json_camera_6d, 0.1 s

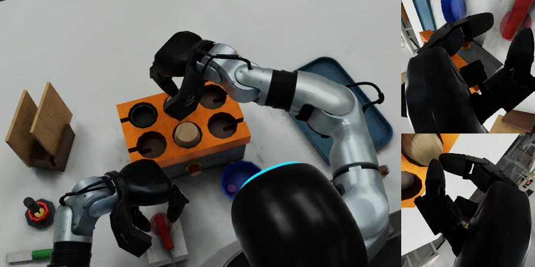R -39 -77 918, 7 44 89, -91 -35 24, 0, tips 14 85 126, 15 87 126, -36 41 63. L -73 154 883, 12 67 74, -93 33 -15, 32, tips 3 -68 130, 3 -104 131, -41 -45 60. Camera 950, 0 -43 -90
{"right": {"position": [-0.039, -0.077, 0.918], "rotation": [-0.419, 0.827, -0.375, -0.905, -0.348, 0.244], "gripper": 0.000, "thumb": [0.014, 0.085, 0.126], "index": [0.015, 0.087, 0.126], "middle": [-0.036, 0.041, 0.063]}, "left": {"position": [-0.073, 0.154, 0.883], "rotation": [0.343, 0.668, -0.660, -0.932, 0.329, -0.152], "gripper": 0.032, "thumb": [0.003, -0.068, 0.130], "index": [0.003, -0.104, 0.131], "middle": [-0.041, -0.045, 0.060]}}

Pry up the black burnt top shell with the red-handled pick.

{"right": {"position": [-0.039, -0.077, 0.918], "rotation": [-0.419, 0.827, -0.375, -0.905, -0.347, 0.245], "gripper": 0.000, "thumb": [0.014, 0.085, 0.126], "index": [0.015, 0.087, 0.126], "middle": [-0.036, 0.041, 0.063]}, "left": {"position": [-0.072, 0.161, 0.894], "rotation": [0.341, 0.664, -0.666, -0.932, 0.329, -0.150], "gripper": 0.039, "thumb": [0.003, -0.069, 0.130], "index": [0.003, -0.104, 0.131], "middle": [-0.041, -0.045, 0.060]}}
